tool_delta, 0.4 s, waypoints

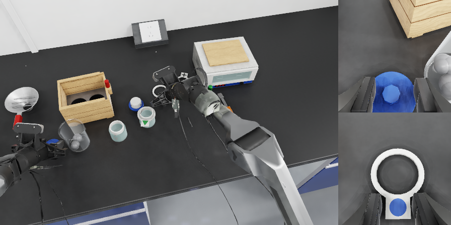R -13 762 598, -34 80 49, 82 -1 58, 28. L -372 736 386, 7 70 71, 100 -1 -10, 36. Camera 778, 0 82 57, 100 0 0

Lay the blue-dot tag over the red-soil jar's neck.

R499500500500500500484 L500500500500500500501
